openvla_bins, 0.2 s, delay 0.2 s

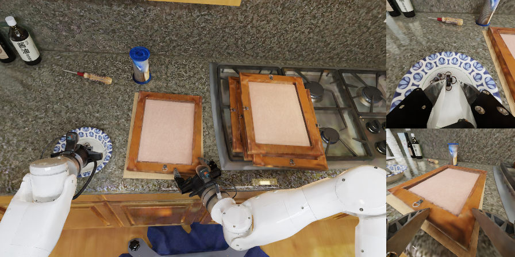R -16 128 909, -46 -45 76, 88 -36 31, 85. L -368 67 901, -12 -20 97, 99 0 13, 23. Camera 878, 11 -51 -86

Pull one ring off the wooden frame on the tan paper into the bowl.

128 128 128 128 128 128 253 128 128 128 128 128 128 0
